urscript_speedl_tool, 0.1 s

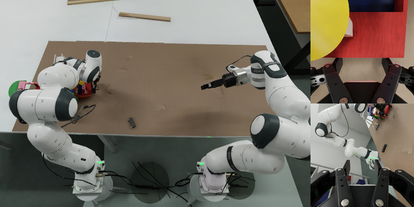R 276 847 538, -96 18 -22, 7 90 43, 52. L -409 1105 688, -27 96 -5, -14 1 99, 74. Camera 1126, 2 89 46, 100 -2 0

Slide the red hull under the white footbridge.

speedl(in_tool([0.000, 0.000, 0.000, 0.00, 0.00, 0.00]), a=5) # right
rq_move(104) # right
speedl(in_tool([0.021, 0.003, 0.008, 0.00, 0.00, 0.00]), a=5) # left
rq_move(42) # left
